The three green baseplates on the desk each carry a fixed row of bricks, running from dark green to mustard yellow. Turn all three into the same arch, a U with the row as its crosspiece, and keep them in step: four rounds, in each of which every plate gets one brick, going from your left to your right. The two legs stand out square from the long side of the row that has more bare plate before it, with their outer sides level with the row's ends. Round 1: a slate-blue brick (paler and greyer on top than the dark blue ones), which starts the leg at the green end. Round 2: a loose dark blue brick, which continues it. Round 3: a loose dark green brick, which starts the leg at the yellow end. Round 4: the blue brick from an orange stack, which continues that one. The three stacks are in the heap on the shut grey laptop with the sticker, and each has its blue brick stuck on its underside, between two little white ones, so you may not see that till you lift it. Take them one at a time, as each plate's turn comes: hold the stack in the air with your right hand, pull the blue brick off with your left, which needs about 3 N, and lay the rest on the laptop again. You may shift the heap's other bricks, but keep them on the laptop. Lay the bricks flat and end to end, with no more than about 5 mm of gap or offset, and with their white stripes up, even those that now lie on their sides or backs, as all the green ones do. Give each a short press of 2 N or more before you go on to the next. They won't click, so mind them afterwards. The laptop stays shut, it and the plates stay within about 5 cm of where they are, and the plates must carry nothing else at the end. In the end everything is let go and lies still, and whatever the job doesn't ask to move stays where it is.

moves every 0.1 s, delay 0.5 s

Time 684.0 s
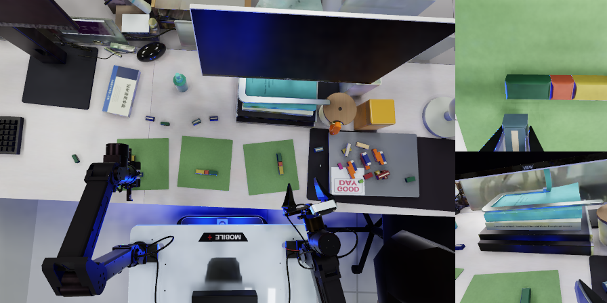C584 R564705245479508597597516519088 L426737249502600499497501600015

L502515502
L501507502
L498502502
L496503500
L497505500
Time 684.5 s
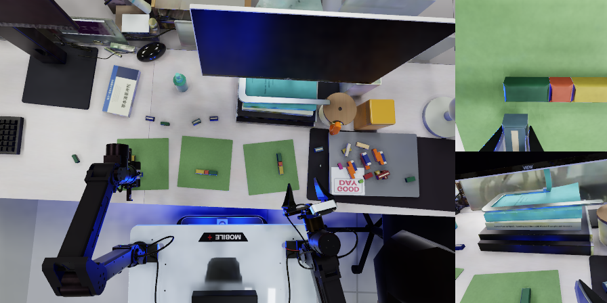C584 R564705245479508597597516519088 L426740249501600500498500600015

L499507500
L500505500
L500503500
L500502500
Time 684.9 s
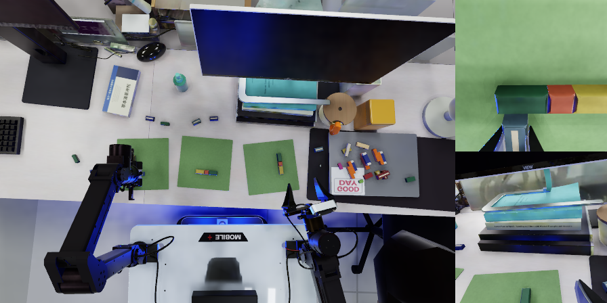C584 R564705245479508597597516519088 L426742250501600501498499600015

L500502500
L500502500
L500503500
L500502500
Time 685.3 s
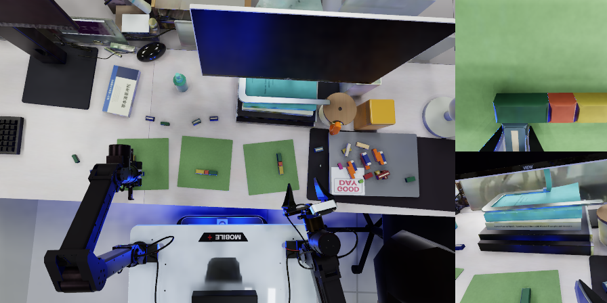C584 R564705245479508597597516519088 L426743250500600501498499600015

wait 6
L500498500
L500495500
L499495498
L499496496
L499498496
L500500497
L500502499
L500503500
L500502500
hold
hold
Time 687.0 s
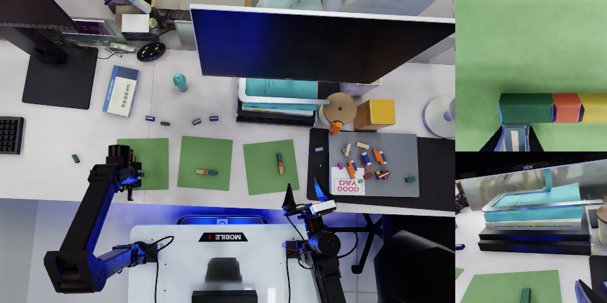C584 R564705245479508597597516519088 L425743249500600500499500600015

hold
hold
hold
hold
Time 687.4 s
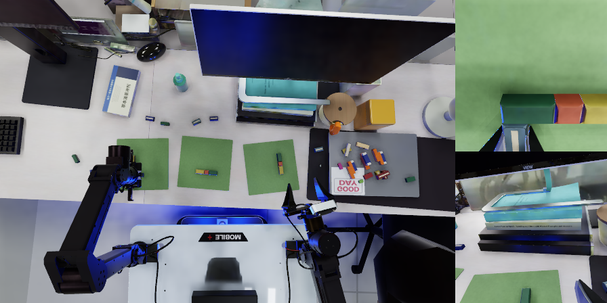C584 R564705245479508597597516519088 L425743249500600500498500600015

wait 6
L500502500500500500515
L500502500500500500515
L500501501500500500512
L500502504
L500502504
L500501504
L500501504
L500492504
L500482503
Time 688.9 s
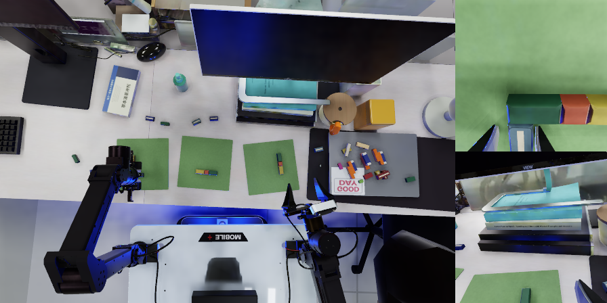C584 R564705245479508597597516519088 L425743248500600499499501600027

L500484501
L500490499
L500496498
L500496500
L500497500
L500497500
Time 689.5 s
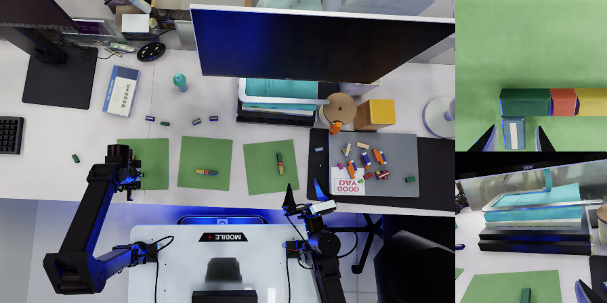C584 R564705245479508597597516519088 L425739249500600501499499600028

L500497500
L500498500
hold
hold
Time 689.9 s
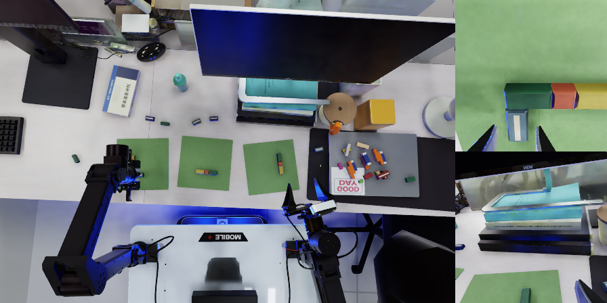C584 R564705245479508597597516519088 L425739249500600500499500600028

hold
L500500500500500500473
L500500500500500500473
L500505500500500500486
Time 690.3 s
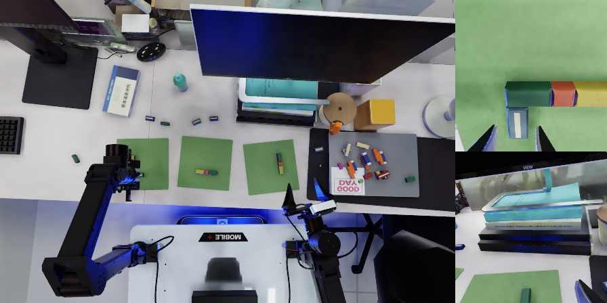C584 R564705245479508597597516519088 L425738249500600500499500600028

L500510500
L500514496498500500500
L500516492496500500500
L500512493496500500500
L500511494497500500500
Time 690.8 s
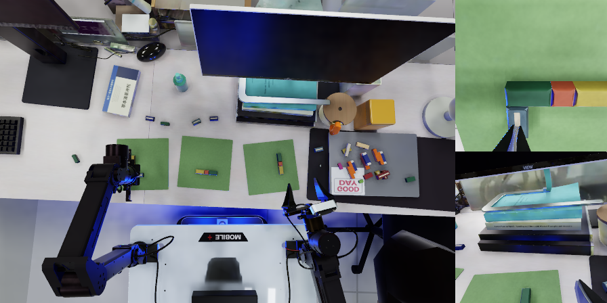C584 R564705245479508597597516519088 L425739249500600500499500600000

L500510494497500500500
L500510494497500500500
L500510494497500500500
L500510494496500500500
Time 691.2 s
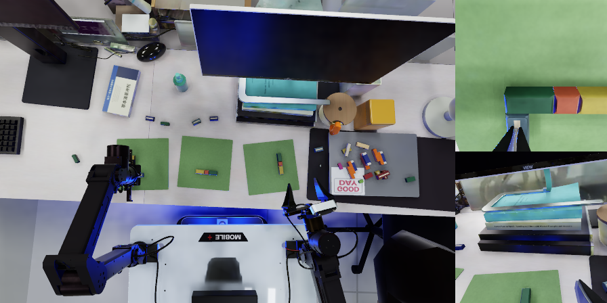C584 R564705245479508597597516519088 L425740249500600500499500600000

L500511494496500500500
L500510494497500500500
L500510494
L500510494497500500500
L500510494497500500500
L500510494497500500500
L500510494497500500500
L500505500499500500500
L500499505502500500500
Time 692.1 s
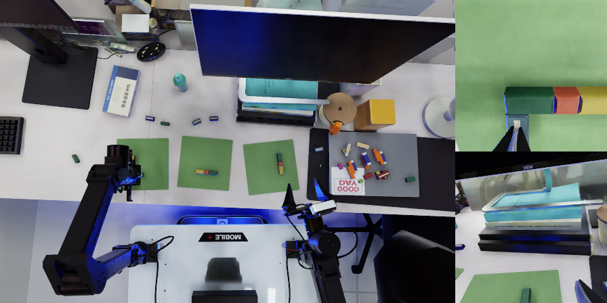C584 R564705245479508597597516519088 L425740249500600500499500600000

L500494504
L500490503
L505483507501505500500
L511479510501510499500
L522483518502524499500
L529489524501536498500
L532495526502542498500
L530497525503544497500
L528498524503544498500
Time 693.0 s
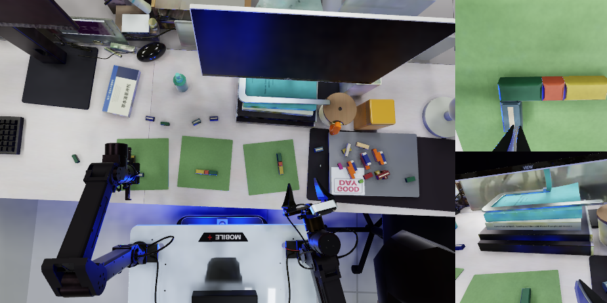C584 R564705245479508597597516519088 L426735252501600502503498600000

L527498523503544498500
L527498522504544498500
L526498521505545498500
L526499521505545499500
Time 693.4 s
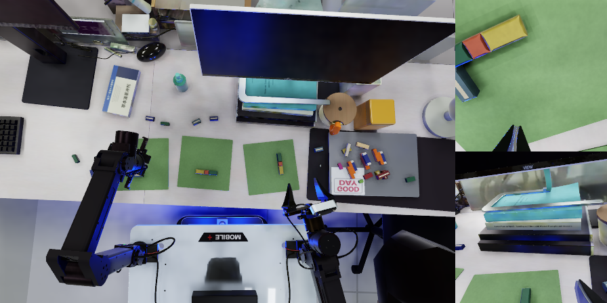C584 R564705245479508597597516519088 L437731261504600504549494587000

L526499521506545499500
L526499521506545499500
L526498521506545499500
L527499521507545499500
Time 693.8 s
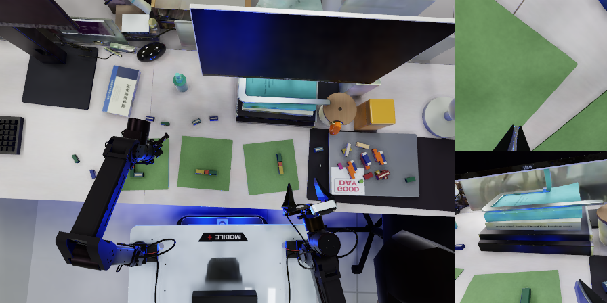C584 R564705245479508597597516519088 L446730270509599506586489549000

L527499521507545499500
L528500522508544499500
L530500523508544499500
L533502525508544499500
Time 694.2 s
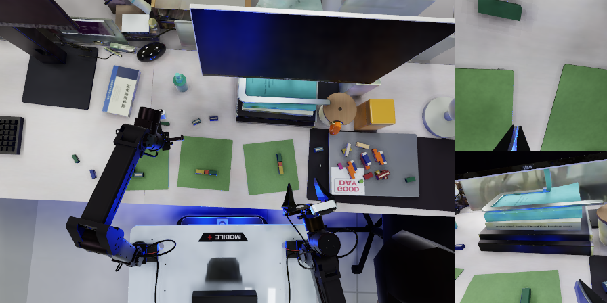C584 R564705245479508597597516519088 L454729279513599507599487496000

L535504526508545499500
L529509520507537499500
L524513514505529498500
L514508507503516498500
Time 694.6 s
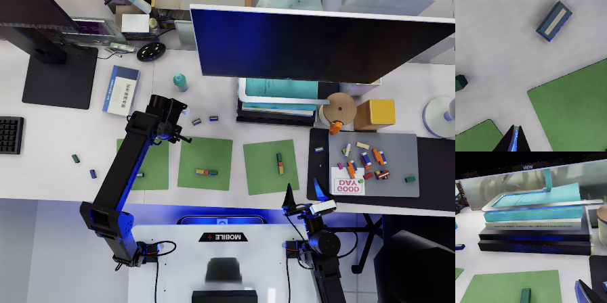C584 R564705245479508597597516519088 L462729287517598508586489450000

L508503502501507498500
L506499500500503498500
L506499500
L506501499
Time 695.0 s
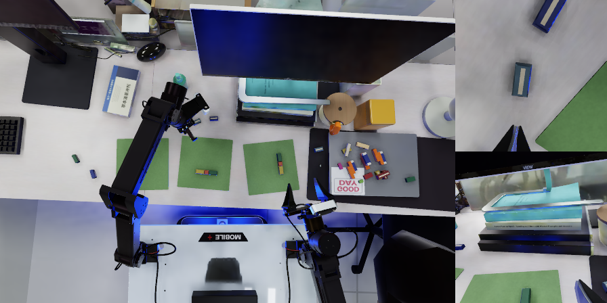C584 R564705245479508597597516519088 L473732297521597507549495413000

L505501499
L504501500
L503501500
hold
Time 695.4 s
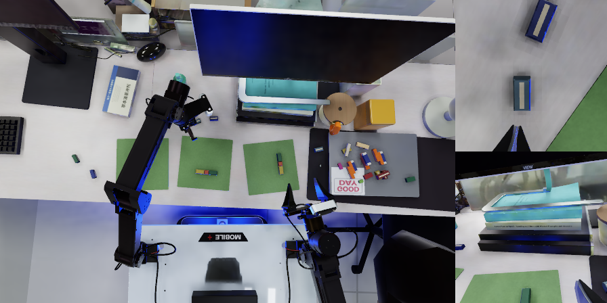C584 R564705245479508597597516519088 L474733298522597507544496410000

hold
hold
hold
hold
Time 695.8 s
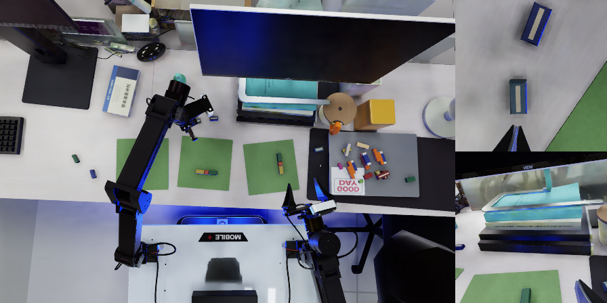C584 R564705245479508597597516519088 L475733297523597506543495410000

L500500500500500500532
L500500500500500500532
L502507501502499500523
L503515502504499500505
L504517504505499500500
L504513507506499500500
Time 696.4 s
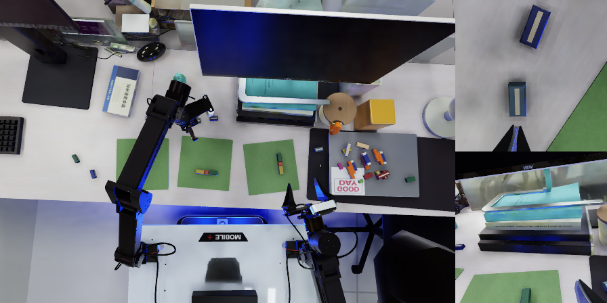C584 R564705245479508597597516519088 L475733297524597506543495410009

L503509507504499500500
L502508506
L501505504
L500506502
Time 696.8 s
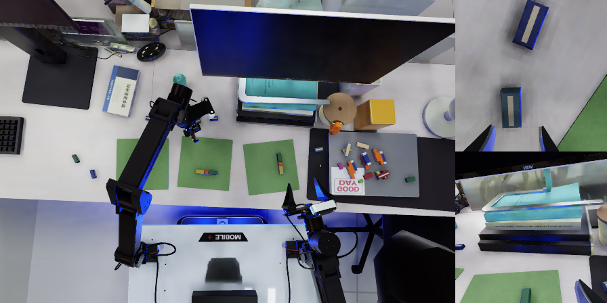C584 R564705245479508597597516519088 L476740297524597507542496409032

L500504500
L499502500
L499502500
hold
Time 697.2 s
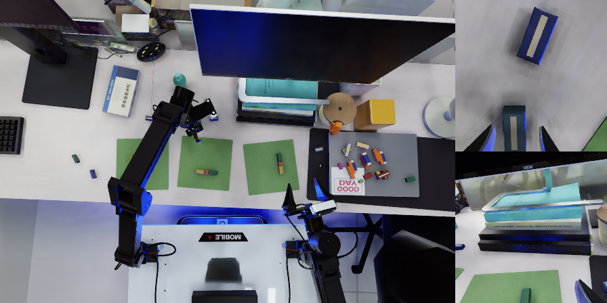C584 R564705245479508597597516519088 L477743299525596510542499409032

hold
R503504505495502503460 L499501500500499501469
R507509510490505506460 L500500500500500500469
R511512517482510511460 L501500500500500500482
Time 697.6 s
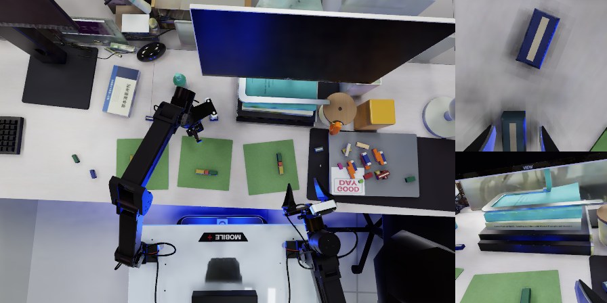C584 R564705245479508597597516519088 L478743299525596510543499410032

R514512521477514515476 L500500500500500499487
R517513522473519517488 L500490498500504500487
R517516521472523517500 L500481496500507501487
R517519519471526515500 L504476484500522503490
R517520517471529513500 L509477472500535505490
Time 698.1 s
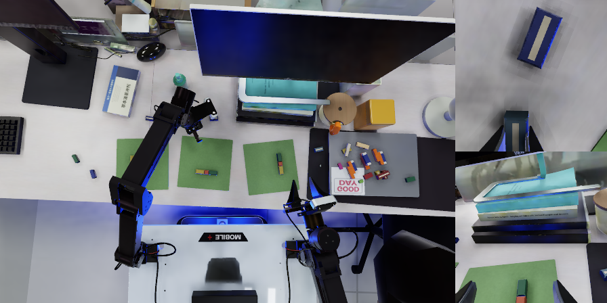C584 R566710248483522596597523512044 L478743299524596511543499410015

R517520516473531511500 L513481466500543505490
R517520515474533508500 L514485467501545504490
R518521514475535504500 L511490470501545503490
R519522514475536501500 L510493471500544502490
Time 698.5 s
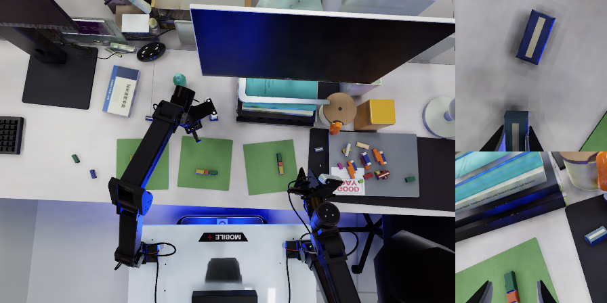C584 R572716256500554584589538475033 L478739297523597508535500406015

R522524513477536497500 L510494472499545502490
R523526513478536493500 L510494473499545501490
R522524508483529491500 L510498472498545501490
R519521503487522491500 L509501471497545500490
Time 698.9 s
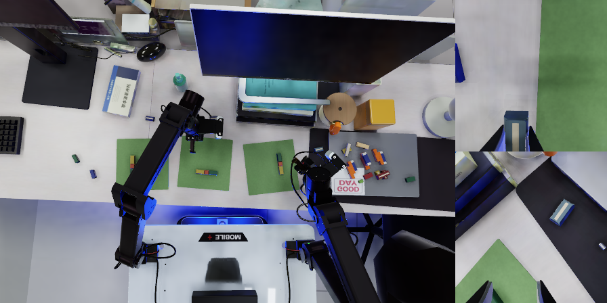C584 R577723264521580556567530432033 L483735286519598496482499402015

R512510497493513494500 L510501470496545499490
R507502495497506496500 L510501469495545499490
R505496495499502498500 L511502467495545498490
R504496497 L512504465494545498490
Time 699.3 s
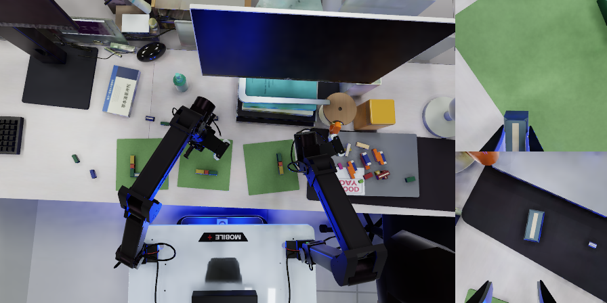C584 R583733272542589520534505406033 L488734277514598486433499426015

R504497497 L509507471494536498490
R504497497 L505511477495528499490
R503497498 L500507488497515499490
R502497498 L498502495498506500490
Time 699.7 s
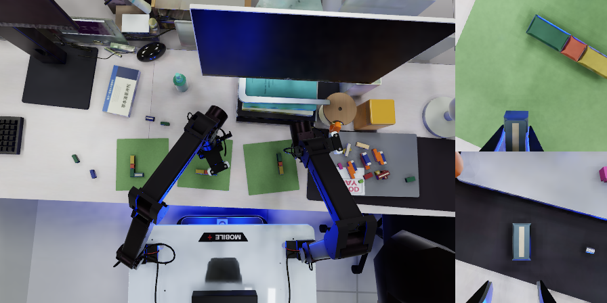C584 R585736272546588511524499403033 L492734268507597477406498465014

R501498499 L498499499
L498499499
L497499498
L497499497
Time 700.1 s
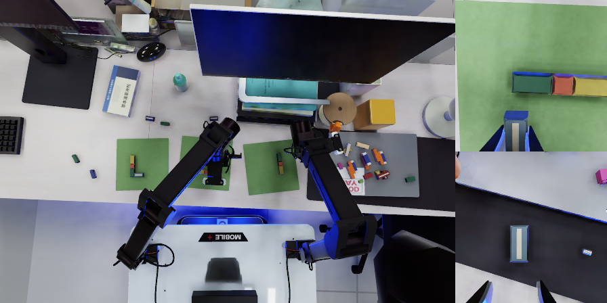C584 R586736271547588510524498403033 L496737258499596471400501506014

L498499498
L499499499
hold
hold
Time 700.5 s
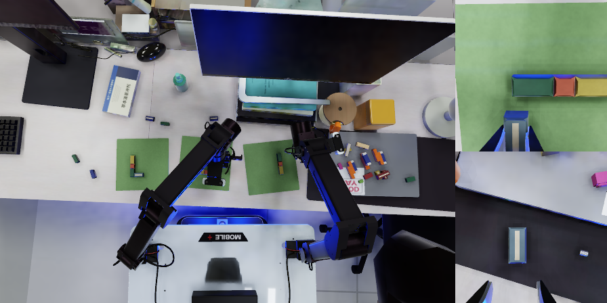C584 R586735271548587510523498403033 L497738258498596471400501509014

hold
hold
L500507499502500500490
L499514499504499499490
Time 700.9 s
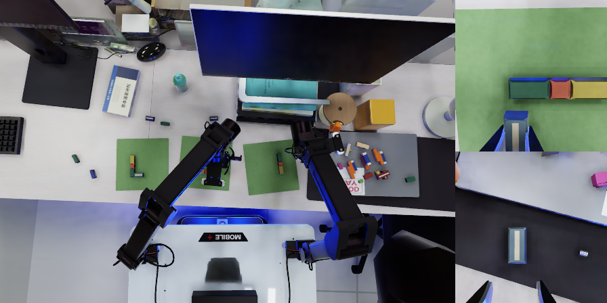C584 R586735271548587510523498403033 L496738258498595470400500509014

L501511501505499499490
L503502503505500499490
L502501499
L501499497
L501500499
L501502500
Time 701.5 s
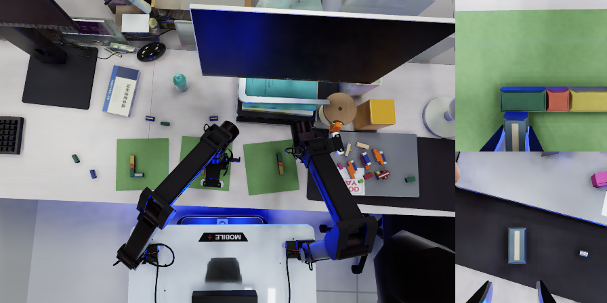C584 R586735271548587510523498403033 L495741257498596471400501509015

hold
hold
hold
hold
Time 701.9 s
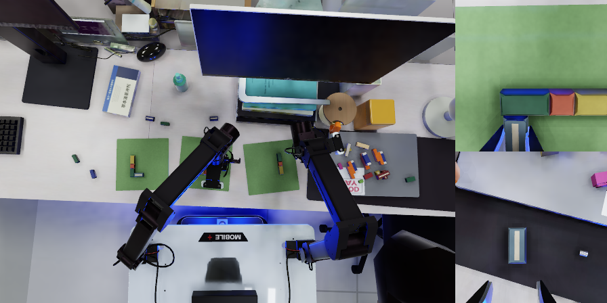C584 R586735271548587510523498403033 L495742256498596472400500509015

hold
hold
hold
hold
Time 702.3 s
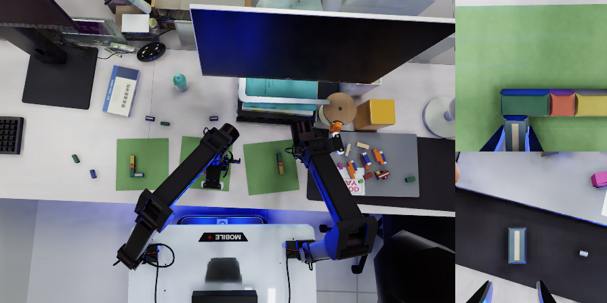C584 R586735271548587510523498403033 L495743256498596473400501509015

L500500500500500500515
L500500500500500500515
L500500500500500500512
L497501501
L496500501
L496500501
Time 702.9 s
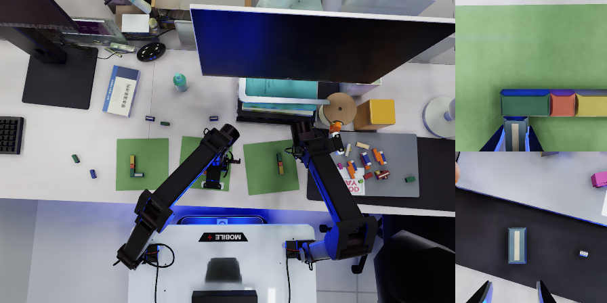C584 R586735271548587510523498403033 L495743256498596473400500509016

L497500500
L500490499
L501480499
L501483499
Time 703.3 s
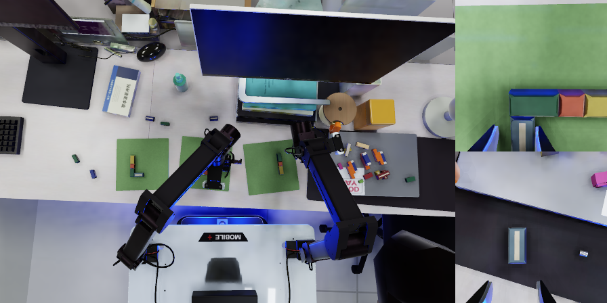C584 R586735271548587510523498403033 L497743256499596474400502509027

L501491498
L502495498
L503495499
L502496499
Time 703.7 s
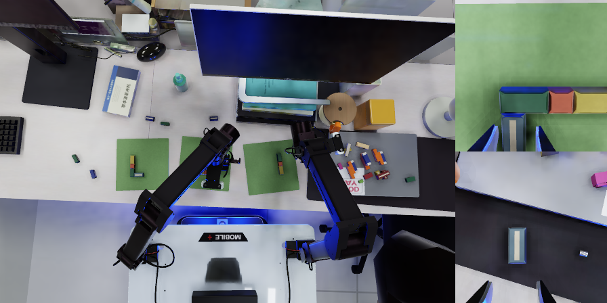C584 R586735271548587510523498403033 L495740257497596474400500509028

L503496500
L503496500
L502497499
L501498499
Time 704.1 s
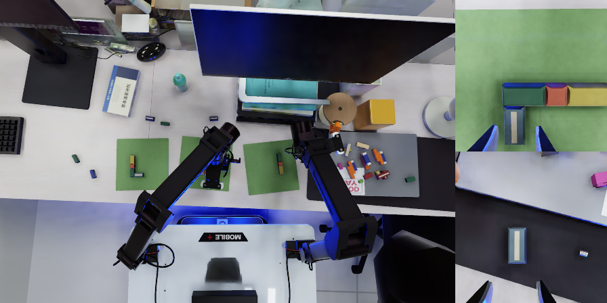C584 R586735271548587510523498403032 L495739256497596473400499509028

hold
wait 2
L500500500500500500473
L500500500500500500473
L500505500500500500486
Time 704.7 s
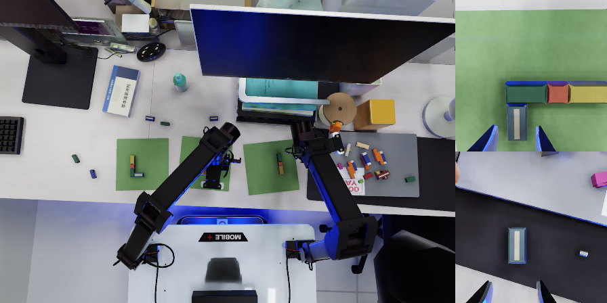C584 R586735271548587510523498403032 L495738256498596474400500509028

L500510500
L500515500500500501500
L499517501500500502500
L498513501
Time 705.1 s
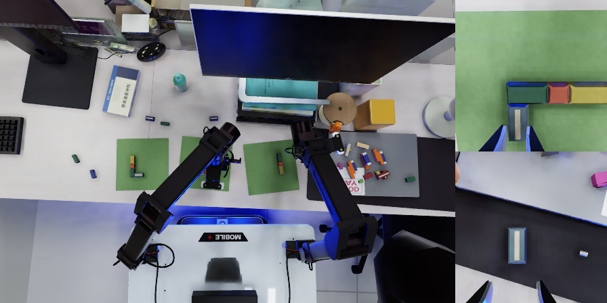C584 R586735271548587510523498403032 L495738256498596473400500509000

L498510501
L498510501
L498510501
L500505501500500501500
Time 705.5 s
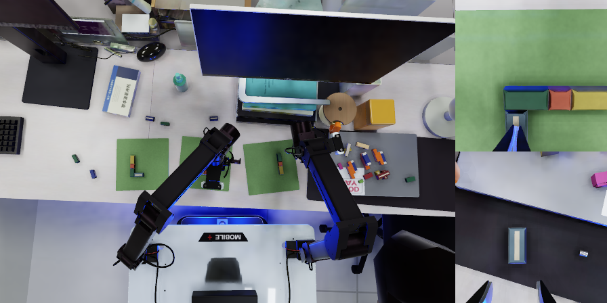C584 R586735271548587510523498403032 L495740256498596473400500509000

L501500501501500499500
L501494501
L501489501
L500490500
L500495499
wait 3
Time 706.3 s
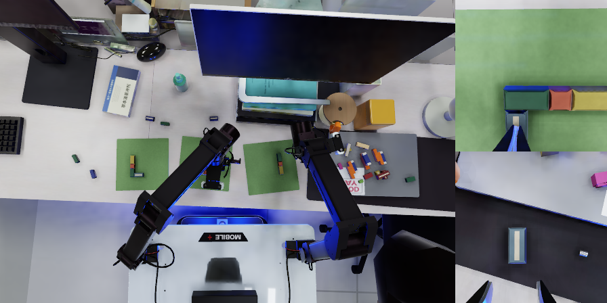C584 R586735271548587510523498403032 L496739256498596474400501509000

R504504501
R509508501
R511512502501500499500
R510514503
